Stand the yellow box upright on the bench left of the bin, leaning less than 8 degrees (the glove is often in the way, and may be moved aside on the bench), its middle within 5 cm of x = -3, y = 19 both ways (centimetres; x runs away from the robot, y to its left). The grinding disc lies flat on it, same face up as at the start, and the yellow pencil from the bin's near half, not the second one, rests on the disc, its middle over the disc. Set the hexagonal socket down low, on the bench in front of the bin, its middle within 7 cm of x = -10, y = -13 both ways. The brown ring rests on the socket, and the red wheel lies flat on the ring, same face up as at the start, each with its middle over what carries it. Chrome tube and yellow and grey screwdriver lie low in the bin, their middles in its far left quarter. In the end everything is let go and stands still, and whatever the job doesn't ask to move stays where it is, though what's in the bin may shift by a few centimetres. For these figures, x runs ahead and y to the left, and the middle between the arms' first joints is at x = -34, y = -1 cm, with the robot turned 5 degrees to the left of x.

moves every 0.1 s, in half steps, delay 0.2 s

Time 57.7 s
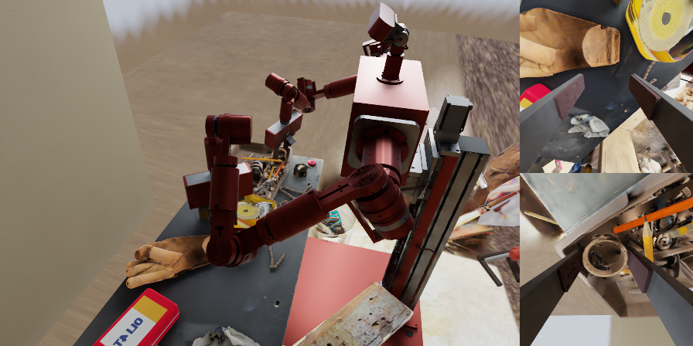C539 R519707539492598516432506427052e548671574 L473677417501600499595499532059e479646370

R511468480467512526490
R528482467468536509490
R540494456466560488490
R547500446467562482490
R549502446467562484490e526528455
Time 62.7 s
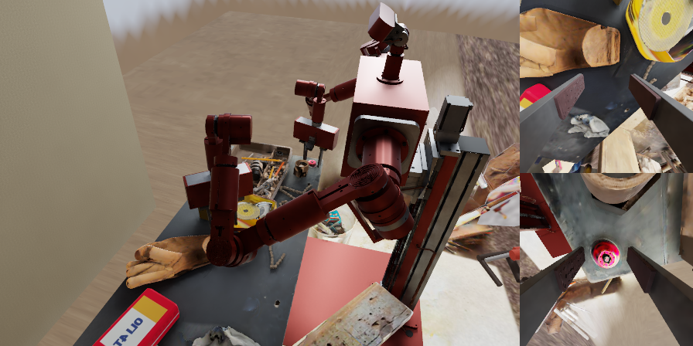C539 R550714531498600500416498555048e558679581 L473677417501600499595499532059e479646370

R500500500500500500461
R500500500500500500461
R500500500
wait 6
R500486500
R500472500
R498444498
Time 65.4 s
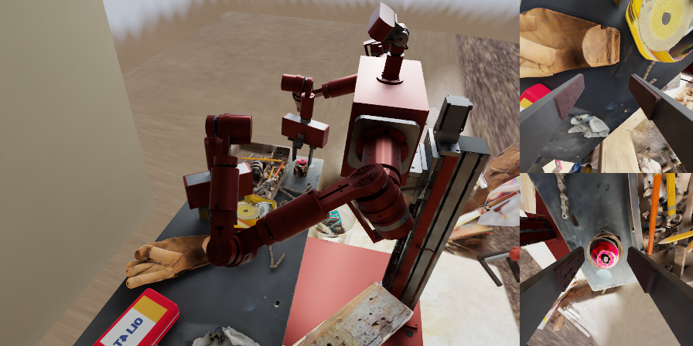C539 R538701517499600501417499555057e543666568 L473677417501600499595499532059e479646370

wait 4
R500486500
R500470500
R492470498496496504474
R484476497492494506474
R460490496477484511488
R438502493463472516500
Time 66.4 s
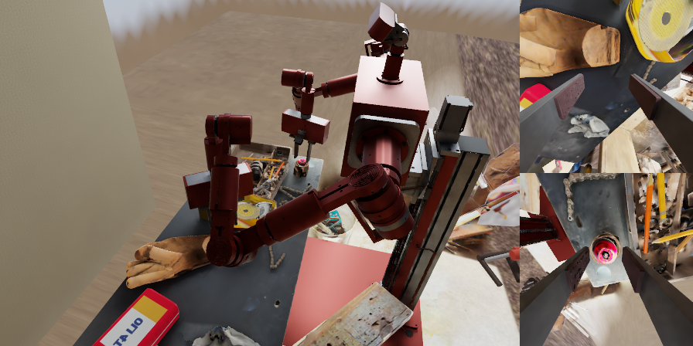C539 R537696517498600499416499554038e543665568 L473677417501600499595499532059e479646370

R424510496455470520500e562550587
R420514496451468520500e580562578
R442516499463478514500
R462514502478490509500
R464526496482498505500
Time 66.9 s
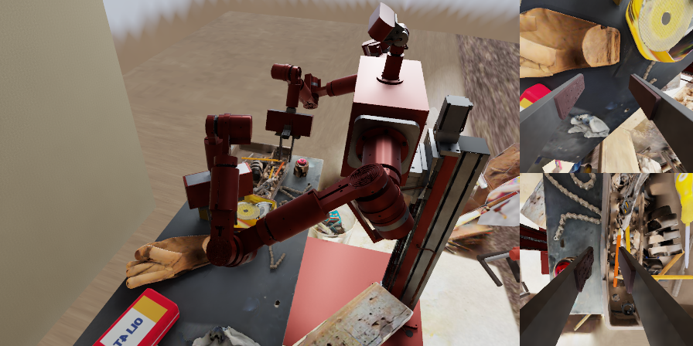C539 R520697515488592462404499529032e553672585 L473677417501600499595499532059e479646370

R458540496480506503500e548540504
R466536496484506503500e542536498
R476530497488506503500
R486516499494502502500
R498506502
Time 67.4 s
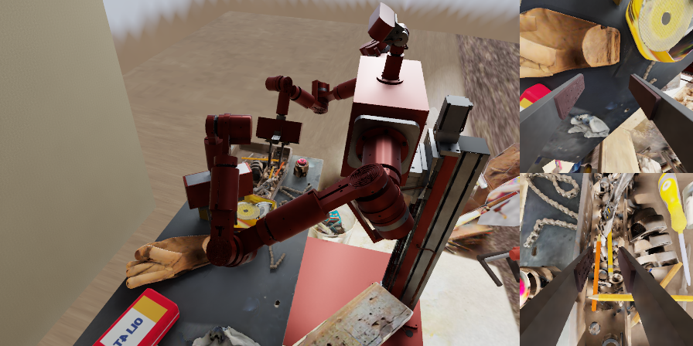C539 R511705513483583447404499528032e564680589 L473677417501600499595499532059e479646370

hold
hold
hold
R500502500500500500483
R500504500500500500483
R498504500500498500493
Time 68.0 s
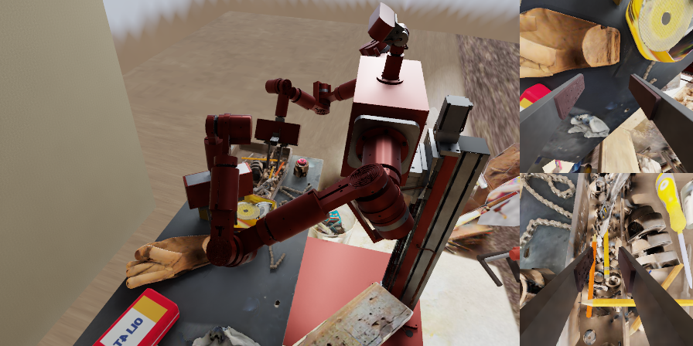C539 R510706513483582446404499529027e566681589 L473677417501600499595499532059e479646370

R498504500
R500504500
R500504500
R500506500
R500506500500498500500
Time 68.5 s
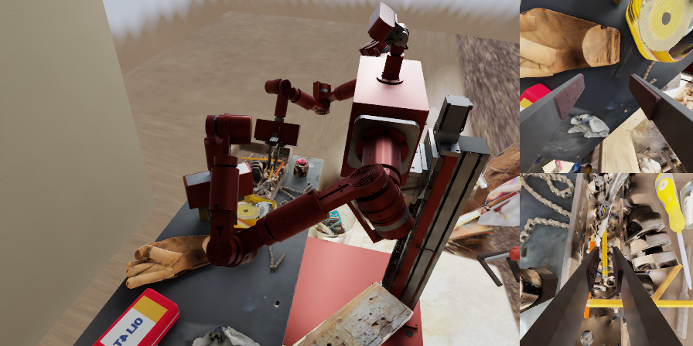C539 R509707514483582445404499528016e566681589 L473677417501600499595499532059e479646370

R500506498
R500504500
R500504500
R500506500
R500506500
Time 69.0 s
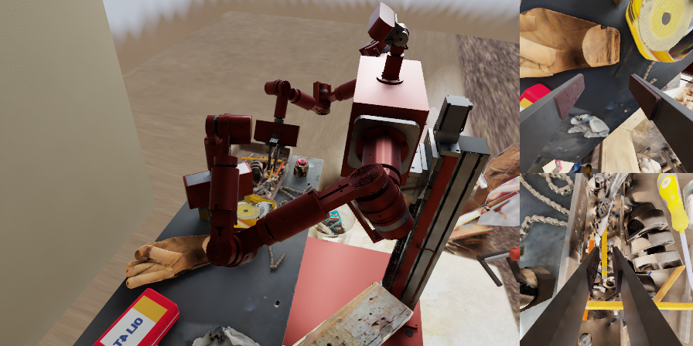C539 R509708513483582445404499527016e566681589 L473677417501600499595499532059e479646370

R500504500
R500504500
R500506500
R500506500
R500506500
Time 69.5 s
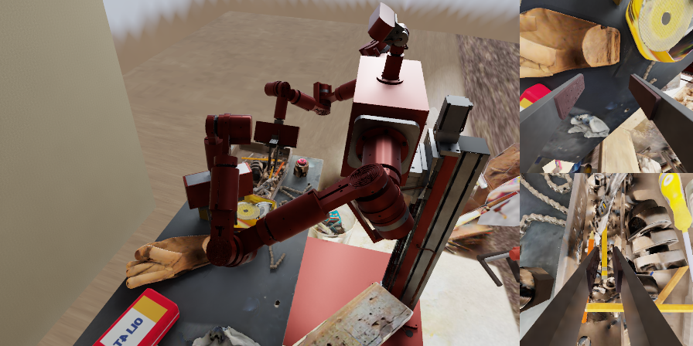C539 R509709513484582445404499527016e567682589 L473677417501600499595499532059e479646370

R500506500
R500506500
R500504500
R500500500
hold
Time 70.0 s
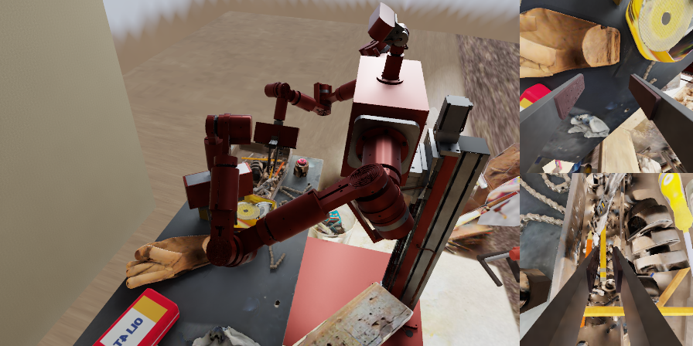C539 R509710513483581445404498527016e567682589 L473677417501600499595499532059e479646370

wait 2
R500502500500500500484
R500500500500500500484
R500500500500500500493
R500500500500500500493
R500500500500500500493
hold
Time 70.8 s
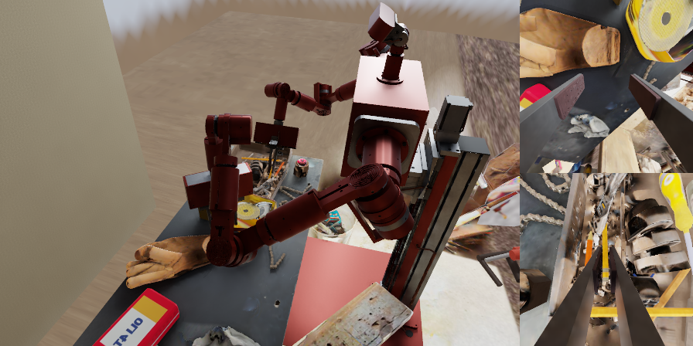C539 R509710513483581444404499527008e567682589 L473677417501600499595499532059e479646370

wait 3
R503492512
R505484524
R503462518
R502442508
R498428490
R495418474500502502493
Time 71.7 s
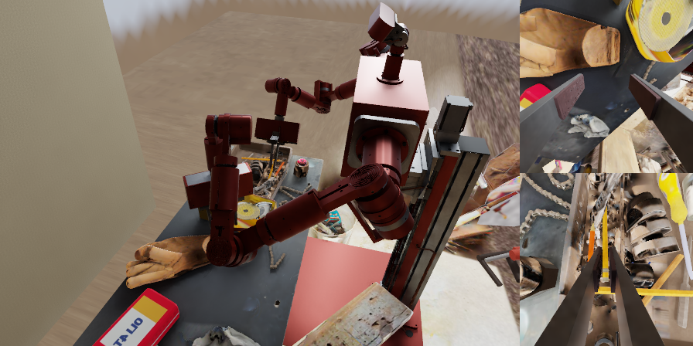C539 R511706517484582446404500527008e566680591 L473677417501600499595499532059e479646370

R487430439498506502493
R480446413496510502493
R475456393496514502493
R471458381496514502493e455484390
R470468374498510502493e461482382
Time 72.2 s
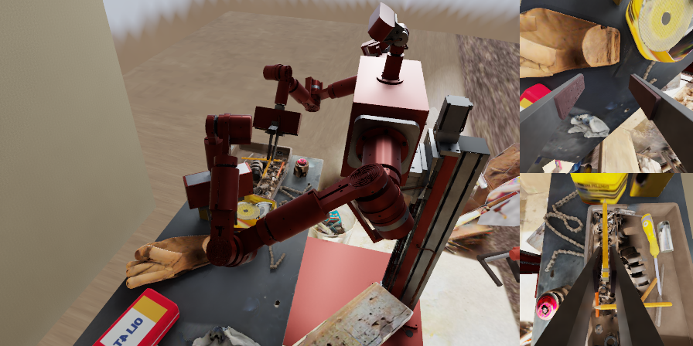C539 R507688503480581445406500534008e553673580 L473677417501600499595499532059e479646370

R468476372498508502493
R464486374498506502493
R464494374500504500493
R469498388500504500493
R472498403
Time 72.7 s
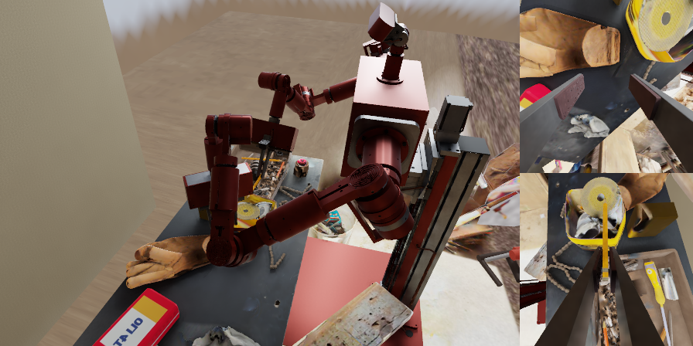C539 R497683471474580446410499543008e544667555 L473677417501600499595499532059e479646370

R481506437
R490510461
R493516480e509506478
R497518486e511510484
R500510492500502500515
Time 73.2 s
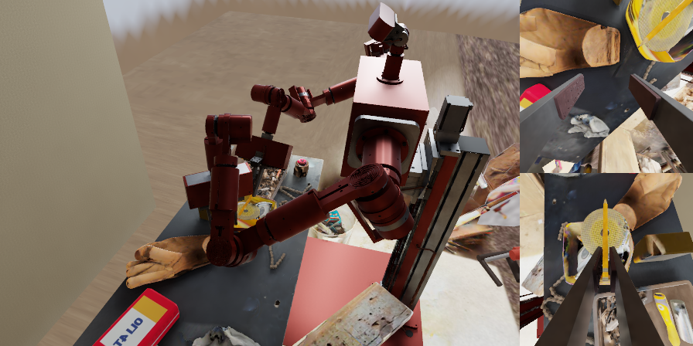C539 R491685453473580447410499544008e542661541 L473677417501600499595499532059e479646370

R500502498500502500515
R500498498500500500507
hold
hold
hold
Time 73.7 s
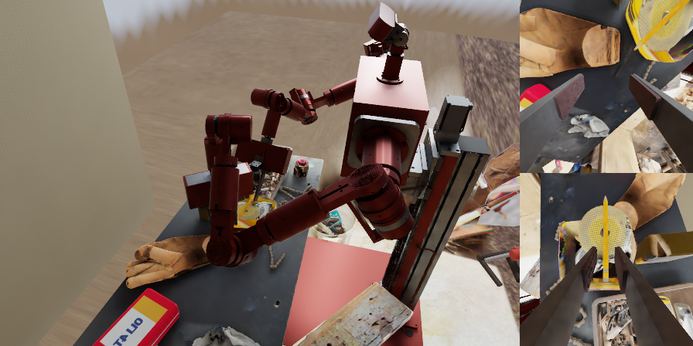C539 R491687452473580447411499545023e543662539 L473677417501600499595499532059e479646370

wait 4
R504490510
R509478520
R514472537502500498528
R518470551502500498528
R520478583508498496513
R523486609516496493500
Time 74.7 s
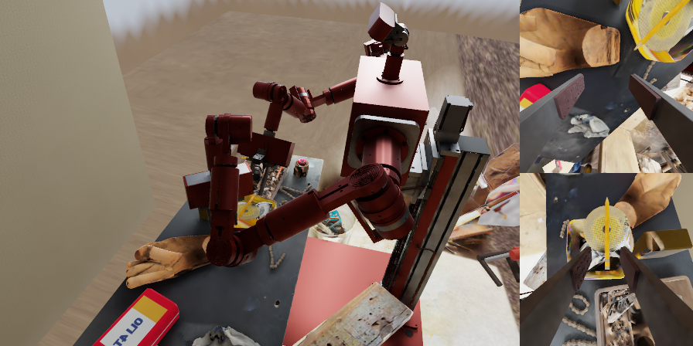C539 R494682457473581447410499544044e541661543 L473677417501600499595499532059e479646370

R522488623518496491500
R524488627518496491500
R523490619518498493500e494494542
R521490611516498493500e496496534
R516492577512498495500
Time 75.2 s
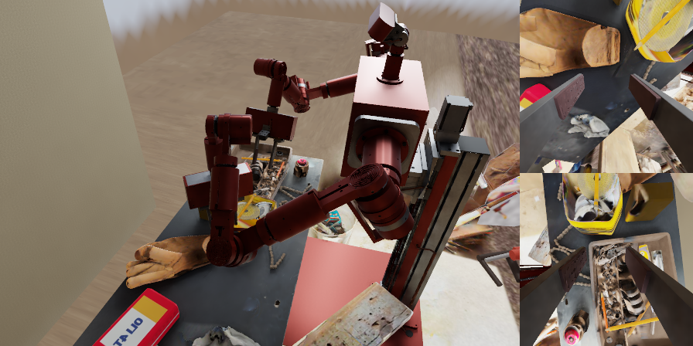C539 R501678486481589459409500542050e538659556 L473677417501600499595499532059e479646370

R510496549508498496500
R503498520
R500498506e502504496
Re502506492
hold
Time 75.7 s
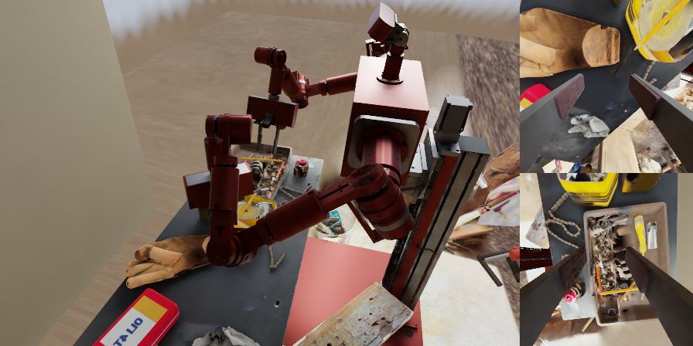C539 R504677501485593466408500540050e538658561 L473677417501600499595499532059e479646370

hold
hold
hold
hold
hold
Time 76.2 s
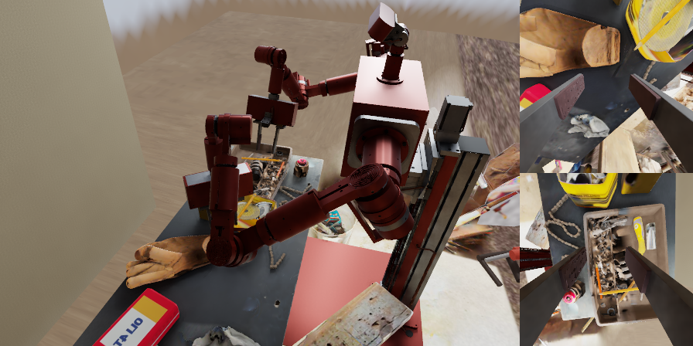C539 R503677501485593466408500540050e538658560 L473677417501600499595499532059e479646370

hold
hold
hold
hold
hold
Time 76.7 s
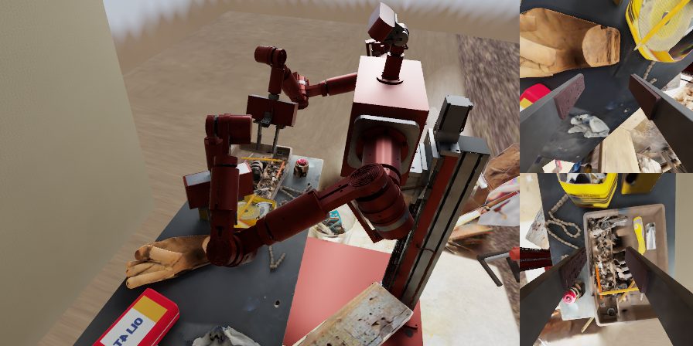C539 R503677501485593466408499540050e538658560 L473677417501600499595499532059e479646370

hold
hold
hold
hold
hold
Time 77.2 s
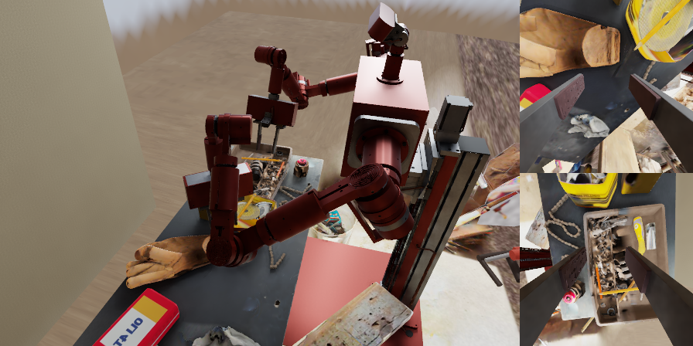C539 R503677501485593466408499540050e538658560 L473677417501600499595499532059e479646370

done
